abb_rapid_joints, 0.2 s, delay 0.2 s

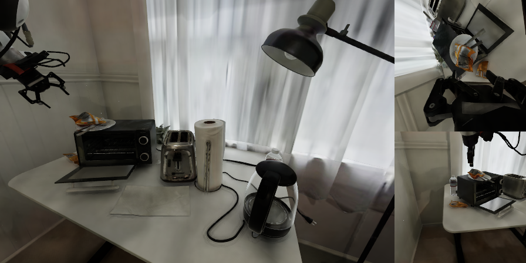R joints 28 33 39 -80 -56 98 8, 512 504 346, 49 -28 -83, -78 28 -56, 88. Camera 53 -305 470, 89 30 -34, 33 -94 2
MoveAbsJ [27.6,32.7,39.0,-79.9,-56.3,98.5,7.8], vmax, fine, tool0;
g_MoveTo 87.8;

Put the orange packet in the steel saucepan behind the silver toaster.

MoveAbsJ [27.4,34.6,38.0,-79.1,-56.8,99.3,7.9], vmax, fine, tool0;
